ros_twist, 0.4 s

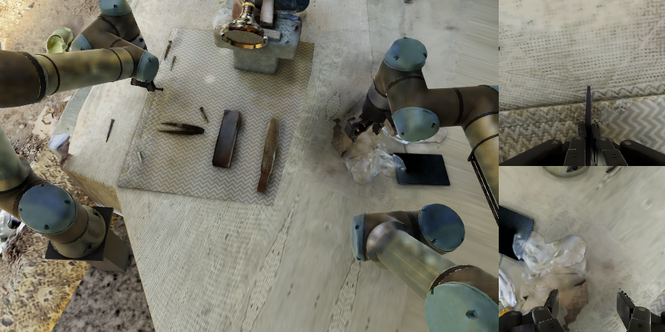R 247 -310 211, 0 0 -100, -42 91 0, 65. L 481 328 61, -9 -13 -99, 96 -26 -5, 8. Camera -295 -17 1115, 43 1 -90, 5 -100 1

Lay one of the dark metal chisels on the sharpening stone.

right_twist: {linear: {x: 0.000, y: 0.000, z: 0.000}, angular: {x: 0.00, y: 0.00, z: 0.00}}
right_gripper: {position: 0.066}
left_twist: {linear: {x: -0.050, y: -0.120, z: 0.015}, angular: {x: 0.12, y: 0.06, z: 0.53}}
left_gripper: {position: 0.000}
